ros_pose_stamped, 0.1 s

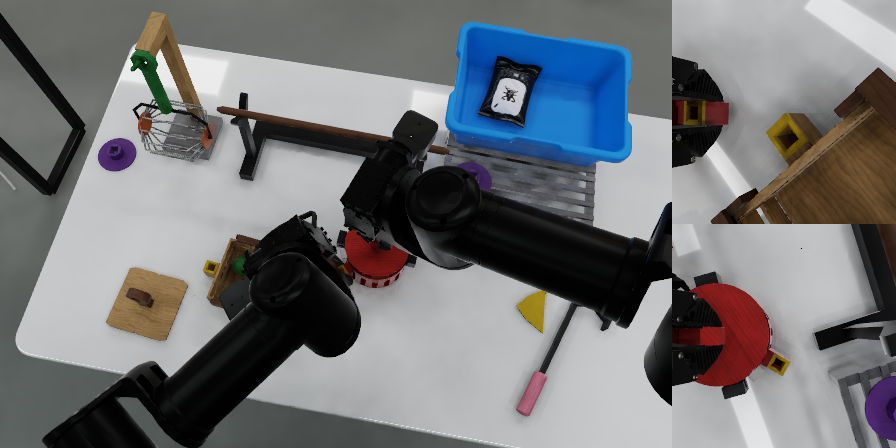R 465 13 106, 13 -5 -99, -34 -94 0, 14. L 413 71 28, 23 -26 -94, 76 65 0, 20. Camera 142 22 896, 39 7 -92, 18 -98 0
right_pose: {position: {x: 0.4655, y: 0.0127, z: 0.1059}, orientation: {x: 0.982, y: -0.174, z: 0.071, w: 0.014}}
right_gripper: {position: 0.0140}
left_pose: {position: {x: 0.4127, y: 0.0712, z: 0.0281}, orientation: {x: 0.412, y: 0.895, z: -0.071, w: 0.159}}
left_gripper: {position: 0.0201}

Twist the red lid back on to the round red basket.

right_pose: {position: {x: 0.4648, y: 0.0123, z: 0.0979}, orientation: {x: 0.982, y: -0.174, z: 0.070, w: 0.015}}
right_gripper: {position: 0.0000}
left_gripper: {position: 0.0078}
